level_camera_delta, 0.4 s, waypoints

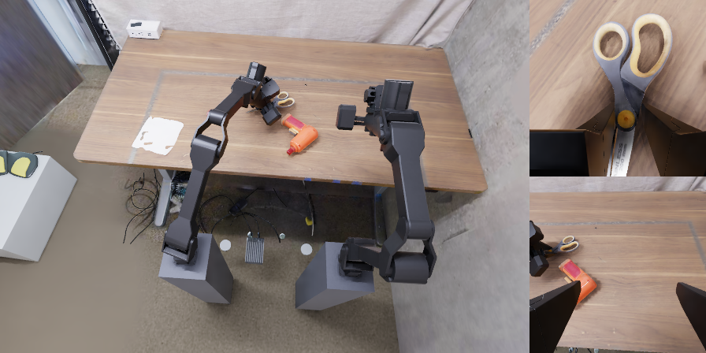R 290 628 528, 4 64 77, 100 1 -6, 86. L 31 881 782, 41 79 45, 52 20 -83, 20. Camera 908, 1 88 47, 100 -2 0

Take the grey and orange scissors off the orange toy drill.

R500500500 L500505500500500499480
